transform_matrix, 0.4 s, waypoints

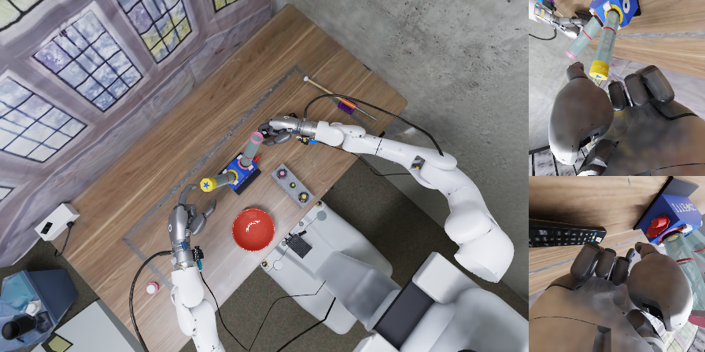R 619 -152 83, 17 78 -60, -96 27 8, 6, tips -40 -154 231, -40 -166 230, -17 -140 135, 2 -140 134, 18 -144 125. L 590 146 258, 4 -83 -55, 99 10 -8, 69, tips -68 126 230, -69 208 229, -28 144 137, -6 147 132, 11 152 128. Camera 395 82 1123, 11 -13 -98, -74 -68 0
right matrix: -0.224 -0.959 0.172 0.619 -0.559 0.271 0.784 -0.152 -0.798 0.080 -0.597 0.083; gripper: 0.006; thumb: -0.040 -0.154 0.231; index: -0.040 -0.166 0.230; middle: -0.017 -0.140 0.135; ring: 0.002 -0.140 0.134; little: 0.018 -0.144 0.125
left matrix: -0.123 0.992 0.041 0.590 0.542 0.101 -0.834 0.146 -0.831 -0.080 -0.550 0.258; gripper: 0.069; thumb: -0.068 0.126 0.230; index: -0.069 0.208 0.229; middle: -0.028 0.144 0.137; ring: -0.006 0.147 0.132; little: 0.011 0.152 0.128

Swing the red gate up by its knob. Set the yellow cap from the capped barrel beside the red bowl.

right matrix: -0.116 -0.988 0.106 0.608 -0.777 0.157 0.610 -0.136 -0.619 -0.012 -0.785 0.062; gripper: 0.005; index: -0.040 -0.167 0.230
left matrix: -0.030 0.999 0.009 0.606 0.658 0.027 -0.753 0.144 -0.752 -0.017 -0.658 0.284; gripper: 0.070; thumb: -0.068 0.127 0.230
